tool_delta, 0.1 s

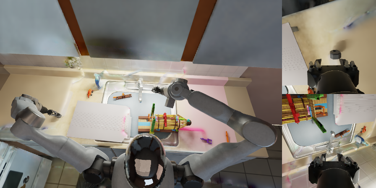R 99 907 576, -33 80 50, -91 -41 5, 38. L -633 1137 516, 15 96 22, -95 8 30, 64. Camera 1228, 1 85 52, 100 -1 0

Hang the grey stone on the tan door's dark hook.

R500500500500500500501 L503510500499501498501
